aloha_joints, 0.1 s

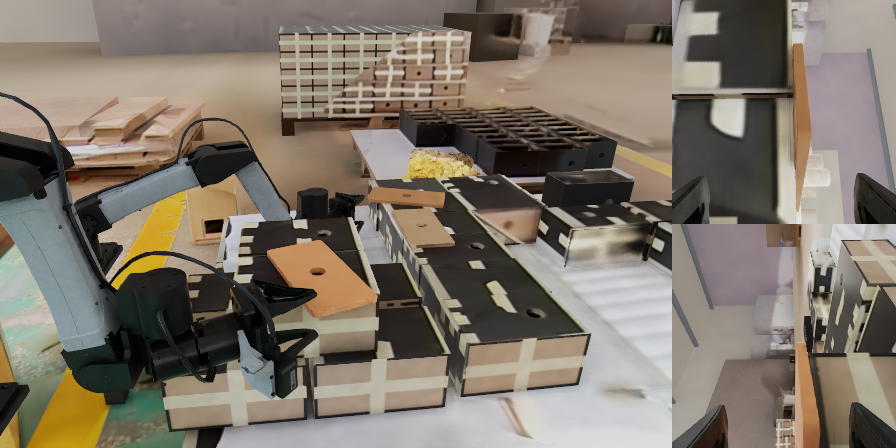R joints -4 109 31 79 -24 90, 447 -190 239, 94 35 1, 2 -1 -100, 60. L joints 16 162 99 62 -28 -90, 609 489 102, 72 69 -1, 1 1 100, 71. Camera 436 -736 613, 8 91 -41, 100 -9 0
[0.281, 2.824, 1.722, 1.086, -0.485, -1.574, 0.73, -0.065, 1.904, 0.541, 1.381, -0.413, 1.567, 0.61]

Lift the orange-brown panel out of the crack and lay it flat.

[0.264, 2.744, 1.636, 1.107, -0.513, -1.568, 0.73, -0.100, 1.884, 0.505, 1.377, -0.441, 1.569, 0.61]
